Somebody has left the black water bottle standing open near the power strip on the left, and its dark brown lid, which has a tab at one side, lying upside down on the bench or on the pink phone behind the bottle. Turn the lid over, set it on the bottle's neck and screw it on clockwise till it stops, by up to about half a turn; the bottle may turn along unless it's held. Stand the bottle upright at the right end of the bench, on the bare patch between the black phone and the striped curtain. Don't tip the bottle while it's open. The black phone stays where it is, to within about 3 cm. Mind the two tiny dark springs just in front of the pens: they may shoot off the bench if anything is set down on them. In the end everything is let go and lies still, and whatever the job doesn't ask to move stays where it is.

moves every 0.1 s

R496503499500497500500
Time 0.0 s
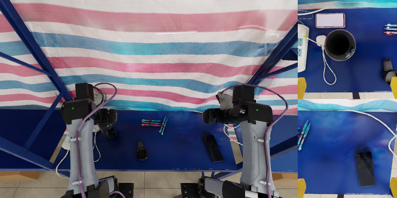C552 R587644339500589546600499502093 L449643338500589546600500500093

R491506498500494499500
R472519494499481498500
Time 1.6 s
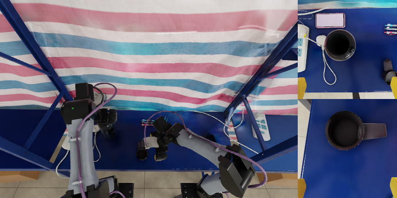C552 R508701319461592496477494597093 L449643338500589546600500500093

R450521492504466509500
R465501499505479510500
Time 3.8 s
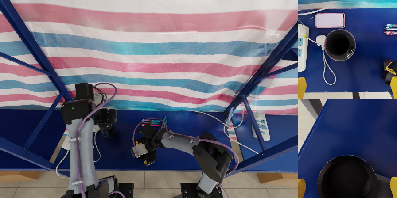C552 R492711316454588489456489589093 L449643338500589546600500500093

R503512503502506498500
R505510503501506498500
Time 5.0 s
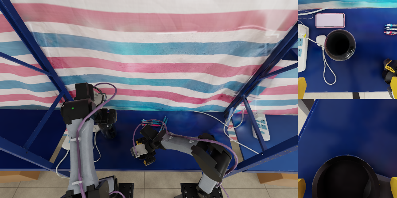C552 R492713317454588493461487591093 L449643338500589546600500500093

R504502498
R503502498
R503502498
R503502498
R503502498
R502502499
R502502499
R502501499
R502502499
R502502499
R502501499
R502501499
R502501499
R502501499500500500467
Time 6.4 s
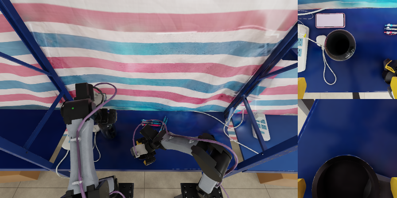C552 R492713317454588493461486591086 L449643338500589546600500500093

R502501498500500500467
R502502496499499499483
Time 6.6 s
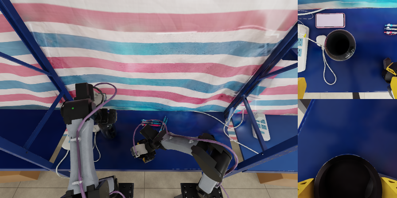C552 R492714318454588494462486591068 L449643338500589546600500500093

R501501497499498500493
R501501497499498500493
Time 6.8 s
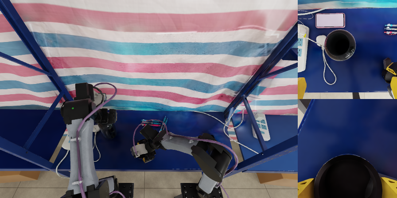C552 R492714318454588494462486592068 L449643338500589546600500500093

R501501497499498500493
R501500497
R501500497
R501489497
R501479497
R501465499497503501490 L502499500502500498500
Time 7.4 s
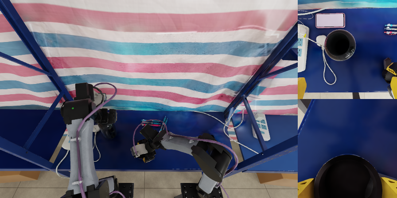C552 R493713317455589493462488592068 L449643338500589546600500500093

R501451501494507503490 L504499500504500496500
R497443508489518510490 L512496501511500489500
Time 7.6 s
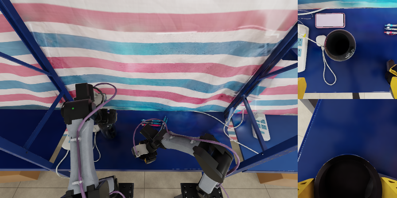C552 R496712316459591490466495594068 L449644338501589546600499500093

R491435518486528517490 L519492502518501483500
R486431524482535523490 L527484503525503477500
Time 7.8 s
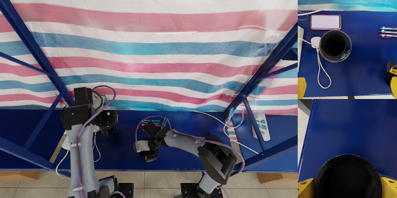C552 R498708319457590491482501598068 L451645337507585552600492500093

R482430524479537526490 L531477507529505474500
R479428524477537528490 L534475510530508472500
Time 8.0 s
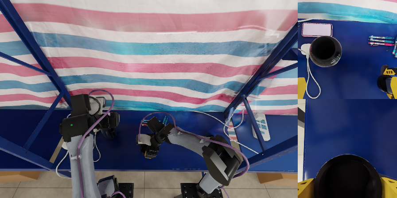C552 R499704322450586491504513599068 L454643336516576563598481498093

R478426524476536530490 L536474512529510471500
R478423524475535531490 L536476512528514472500
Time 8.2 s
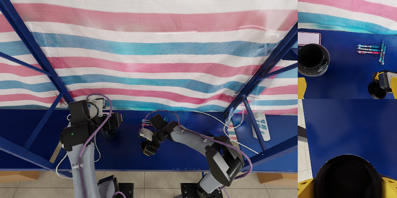C552 R500700324444582490525528593068 L458642337527566571595470492093

R477420526475533531490 L537476511528516472500
R476416528476531532490 L536479509528518474500
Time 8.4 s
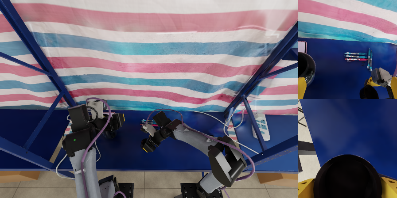C552 R500697326437577490541544580068 L463643338538554575590460483093

R476414531477529533490 L536481507528521476500
R478413530477527533490 L536483505527523478500
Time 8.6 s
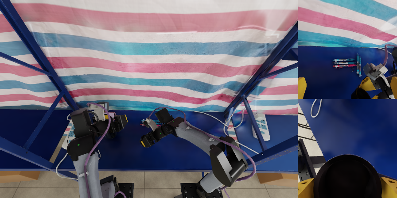C552 R500692329430571491552559562068 L467644339549541577583452472093

R480412529477525533490 L535485504527525480500
R482410529477522532490 L534488502526526483500
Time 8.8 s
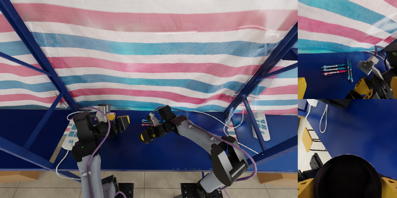C552 R499688332424565492556572541068 L471646340560528575575447460093

R483408528477520532490 L534489499525528486500
R484407528477517532490 L534488496524529489500
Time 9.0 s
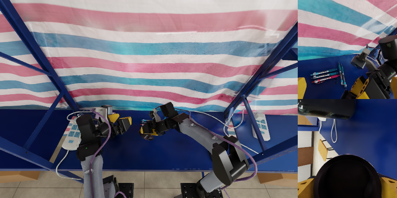C552 R498682336418557494555581519068 L475647341569517570566446448093

R486409526477515531490 L534489495523530491500
R488411525477513530490 L527489494519525494500
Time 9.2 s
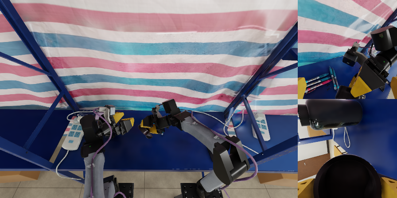C552 R498676339413550495550587498068 L479649342578508562556447436093

R490413524476511529490 L522488492517521497500
R491416522478508527490 L514484491514514499500
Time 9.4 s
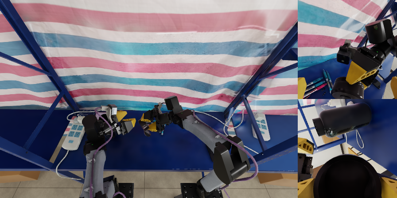C552 R497669342409542497542588477068 L482647342583502556550451428093

R492419521480505525490 L510488491510510500500
R492431515488501521490 L506493492505506500500
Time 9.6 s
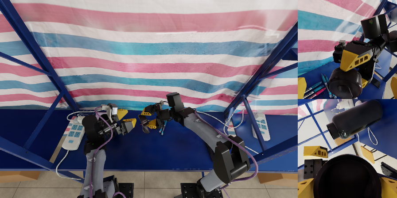C552 R496663344406535498533586461068 L483645342584500553548455424093

R493442510495498518490 L505498494502505500500
R494451504503496514490 L505501495500504500500
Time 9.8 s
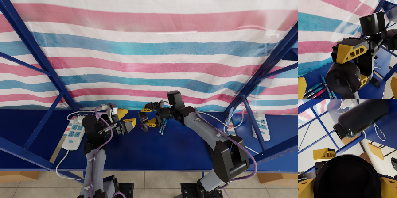C552 R496661345405532497529583452068 L483645341585499553547456423093

R494455503508494513490 L504501495500504500500
R495456503512494512490 L503502496500503500500
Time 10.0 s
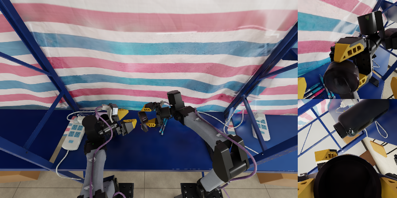C552 R496661345405531497528581449068 L484645341586499551546457422093

R495457503514494511490 L502501498
R496457503515494511490 L501502499
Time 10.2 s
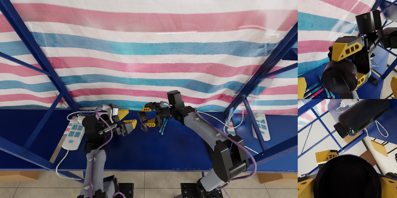C552 R495660345405531497528581448068 L484645340587499550545457422093

R496457503516494511490
R496461503515494510490
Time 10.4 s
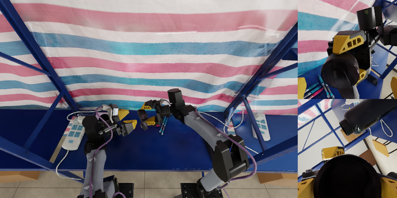C552 R495656346404527496525584452068 L484645340587499550545457422093

R497472500512495507490
R498482499508497505490
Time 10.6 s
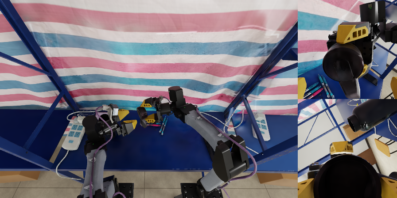C552 R494652347403523495523587457068 L484645340587499550545457422093

R500491498505498502490
R500496499503499501490
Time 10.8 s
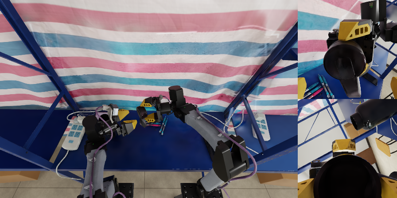C552 R494650346403522494522588459068 L484645340587499550545457422093

R501498499
hold
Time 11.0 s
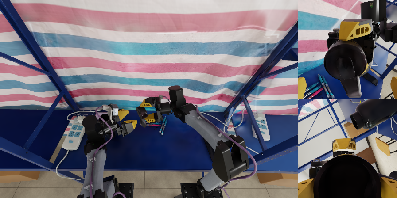C552 R494650346403522494522589459068 L484645340587499550545457422093

hold
hold
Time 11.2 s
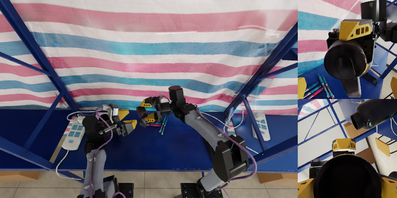C552 R494650346403522494522589460068 L484645340587499550545457422093

hold
hold
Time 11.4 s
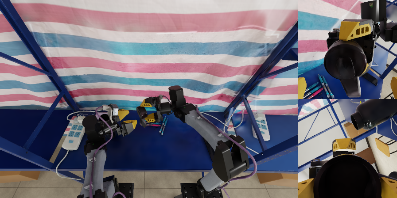C552 R494650346403522494522589460068 L484645340587499550545457422093

L502500502
L504500503
L512502507
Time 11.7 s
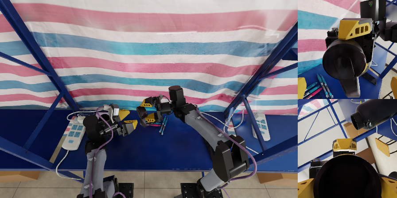C552 R494650346403522494522589460068 L485646340588499548543456421093

L518503511
L524504517500497500500
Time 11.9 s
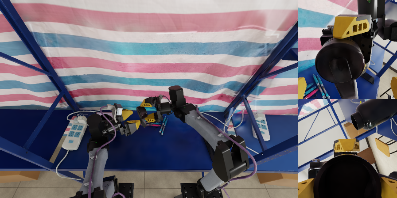C552 R494650346403522494522589460068 L490647341589500545540455420093

L525504521501495500500
L520502522501493500500
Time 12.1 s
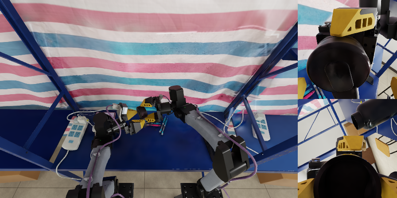C552 R494650346403522494522589460068 L495649343590501544539454421093

L515499521503492500500
L506494518504492500500
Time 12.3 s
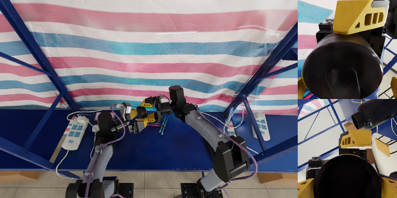C552 R494650346403521494522589461068 L498650345589501545540453422093

L501492514504493500500
L497490511504494500500
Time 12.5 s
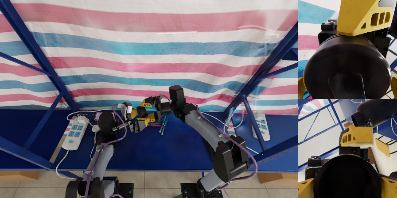C552 R494650346403521494522589461068 L498651346588501547542453422093

L497489508504495500500
L498489507504496500500
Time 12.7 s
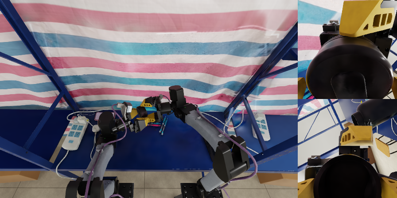C552 R494650346403521494522589461068 L498651346588502548543453423093

L498489506504497500500
L498489505504498500500
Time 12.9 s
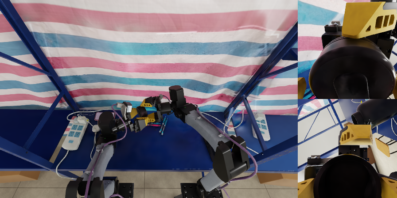C552 R494650346403521494522589461068 L498651347587501549544453423093

L499490504504499500500
L499492503503499500500
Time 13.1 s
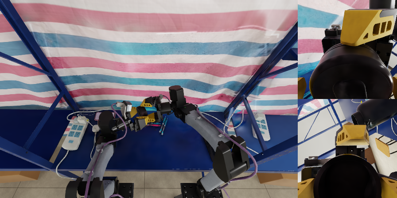C552 R494650346403521494522589461068 L498649347587500550544455423093

L500496501
L500499500
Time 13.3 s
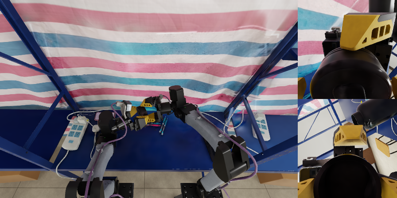C552 R494650346403521494522589461068 L497648348587500550545456423093

hold
hold
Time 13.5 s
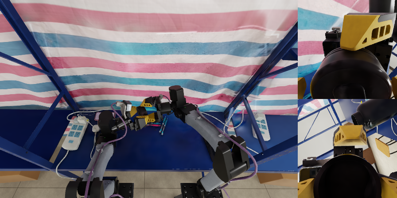C552 R494650346403522494522589461068 L497648348586500550545456423093

L500500500500500500463
L500500500500500500463
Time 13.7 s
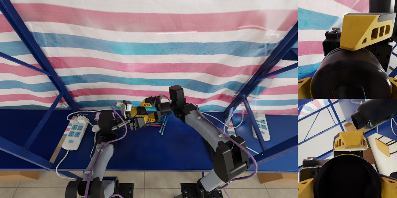C552 R494650346403522495522589461068 L497648348587500550545456422072

L500500500500500500481
L500500500500500500489
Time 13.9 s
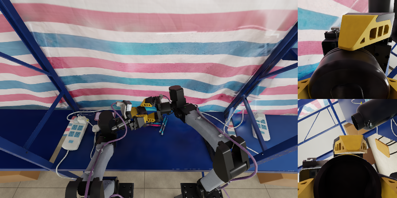C552 R494650346403522495522589461068 L498648348587500550545456422068

L500500500500500500490
L500500500500500500490
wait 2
R500500500500500500526
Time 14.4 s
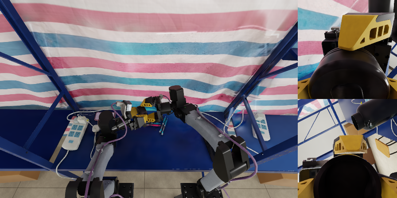C552 R494650346403522495522589461072 L498648348587500550545456422068

R500500500500500500526
R500500499500500500518
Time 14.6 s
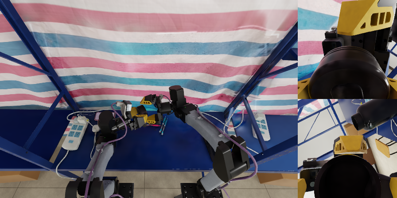C552 R494650347403522495522589460092 L498648348587500550545455422068

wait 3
R504500500 L499500500
R508499501 L498500499
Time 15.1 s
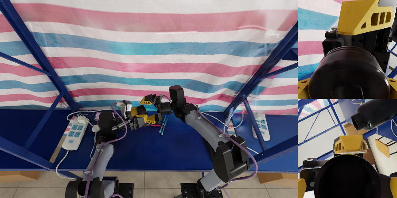C552 R494650347403522495522589460093 L497648348587500550545455422068

R520497503 L490500495
R530495505 L482500490
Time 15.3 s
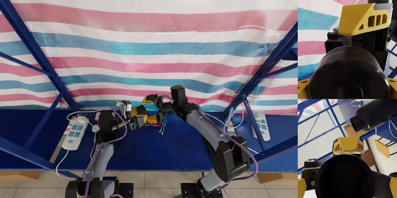C552 R498650348403523497522588459093 L496648348586500551546456423068

R524499502506498500500 L480500489495498499490
R513505496511497499500 L483502487490498497490
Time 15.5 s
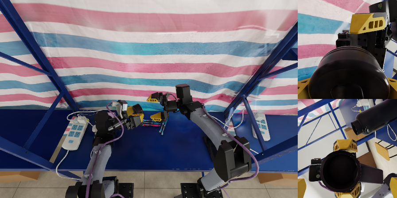C552 R503650351403523499522590461093 L492646348584499554549457424068

R498523489522495495500 L486508490476495493490
R491539487531495492500 L483513495464491490490
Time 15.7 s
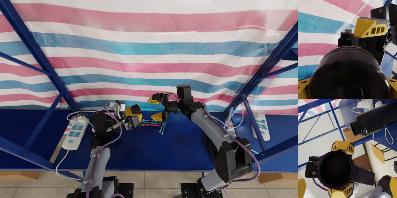C552 R503652349403525500524592470093 L490646346582501557549450429068

R488556487540496488500 L479513499455485487490
R489562493547497487500 L475509502452481485490
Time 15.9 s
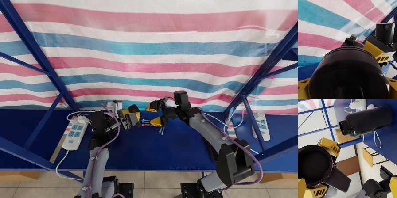C552 R502661345405530500530594485093 L487645347579506561550435442068

R488559499553498488500 L473509502450477485490
R487554503557499489500 L472513502448475485490
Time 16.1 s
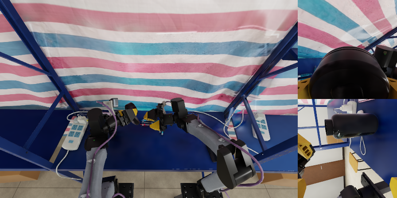C552 R500672343407536505536593505093 L483643348572513568550422462068

R479546505559499490500 L472516501447474485490
R474539507560500491500 L472518500448473485490
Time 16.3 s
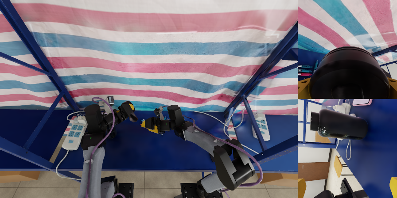C552 R498681341408539511540587528093 L479642349565523573547413486068

R465530510560501492500 L471523499448471486490
R459529512558502493500 L471528499448470486490
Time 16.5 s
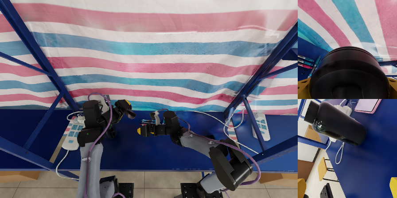C552 R492685340409538518541575551093 L475642351557534575541409510068

R451531512555505492500 L471531496450469488490
R448529511553506492500 L471531495451468489490
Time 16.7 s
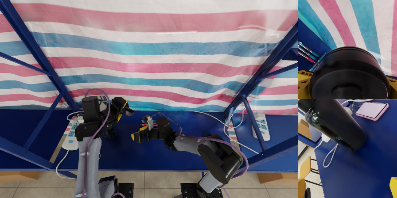C552 R483691339410537524542559568093 L471643352548547574532412535068

R446523510552508493500 L470532493453467491490
R447519512552510495500 L471532492455466492490
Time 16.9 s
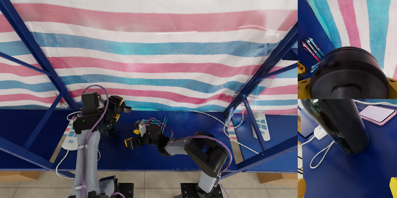C552 R474698337412535531544541580093 L467646353539559570521420556068

R454512515547511497500 L471535490456466494490
R459504517544512499500 L472535489457466495490
